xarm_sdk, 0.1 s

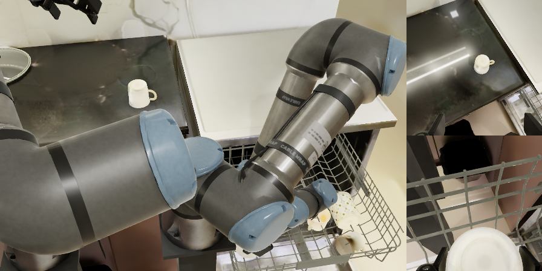R 122 -338 -284, 16 59 -79, 97 -26 0, 81. L 304 42 374, 43 -21 -88, -42 -91 1, 88. Camera -593 -97 805, 74 -11 -67, -15 -99 0
right.set_servo_cartesian([121.6, -337.7, -283.7, 179.8, -38.0, 75.3])
right.set_gripper_position(789)
left.set_servo_cartesian([303.6, 42.2, 373.6, 179.6, -28.7, -24.7])
left.set_gripper_position(850)

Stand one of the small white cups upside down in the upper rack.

right.set_servo_cartesian([121.9, -337.8, -291.9, 179.7, -38.0, 75.4])
right.set_gripper_position(394)
left.set_servo_cartesian([303.6, 42.2, 373.5, 179.6, -28.7, -24.8])
